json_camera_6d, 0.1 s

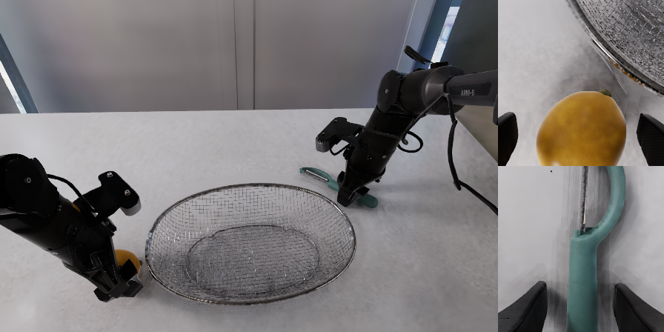R 193 48 649, -15 67 72, 60 -52 61, 48. L -195 147 504, 21 57 79, 68 49 -54, 91. Camera 469, 0 -77 -64
{"right": {"position": [0.193, 0.048, 0.649], "rotation": [-0.784, -0.525, 0.331, 0.603, -0.519, 0.606], "gripper": 0.048}, "left": {"position": [-0.195, 0.147, 0.504], "rotation": [0.699, -0.655, 0.289, 0.685, 0.495, -0.535], "gripper": 0.091}}

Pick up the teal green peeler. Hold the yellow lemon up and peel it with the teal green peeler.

{"right": {"position": [0.193, 0.048, 0.649], "rotation": [-0.784, -0.525, 0.331, 0.603, -0.520, 0.605], "gripper": 0.048}, "left": {"position": [-0.195, 0.147, 0.504], "rotation": [0.699, -0.655, 0.288, 0.685, 0.495, -0.535], "gripper": 0.091}}
